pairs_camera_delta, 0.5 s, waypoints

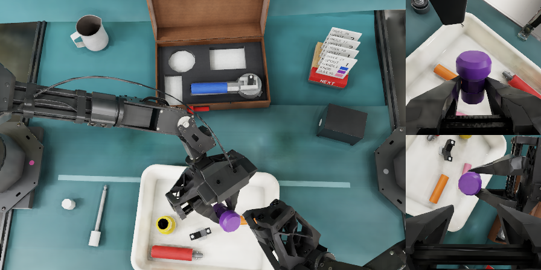R 89 155 578, -51 -11 85, -45 -81 -37, 56. L 39 147 662, 37 82 45, -81 52 -27, 27. Camera 792, -2 -30 -95

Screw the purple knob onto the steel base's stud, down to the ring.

R: position x=+0 y=+0 z=+0 grip=+1 | L: position x=+17 y=-2 z=-28 rotation rx=-7.1 ry=-3.6 rz=-8.1 grip=-27
